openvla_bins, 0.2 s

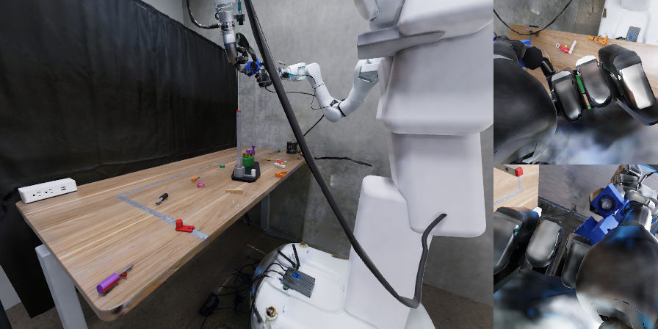R 41 -442 829, -41 26 -87, 82 -30 -48, 70, tips -31 -123 247, -31 -210 247, -5 -142 145, 21 -138 143, 37 -147 131. L 29 -433 770, 85 21 49, -33 92 18, 21, tips -41 152 229, -42 186 228, -20 155 132, 0 156 130, 15 166 116. Camera 294, 0 -97 -26

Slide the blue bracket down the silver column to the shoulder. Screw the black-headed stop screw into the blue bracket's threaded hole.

128 130 128 115 129 107 69 128 128 128 128 128 128 128 128 128 128 128 128 128 128 128 128 128 129 128 128 128 2 128 128 128 128 128 128 128 128 128 128 128 128 128 128 128
